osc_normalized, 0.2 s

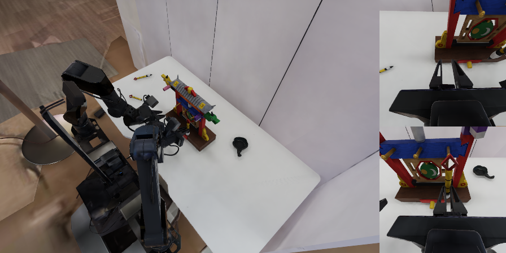R 357 -61 118, 96 1 -28, 1 -100 0, 11. L 326 90 112, 85 1 -53, 1 -100 0, 25. Camera 30 -471 900, 37 43 -82, 76 -65 0

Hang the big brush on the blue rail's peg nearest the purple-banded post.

[-0.002, -0.003, -0.002, 0.000, 0.000, 0.000, 1.00, 0.000, 0.000, 0.000, 0.000, 0.000, 0.000, 0.49]
